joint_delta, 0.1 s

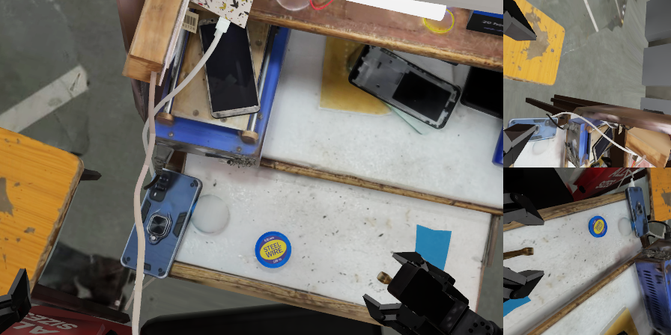R joints 1 -82 64 -139 -44 20 -26, 176 -182 69, 42 40 -81, 74 -67 5, 66. L joints 53 8 42 -158 21 49 -31, 252 333 229, 78 -20 -60, -24 -97 2, 107. Camera 196 13 995, 18 -2 -98, -10 -100 0

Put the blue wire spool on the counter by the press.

R490532486464453538438515
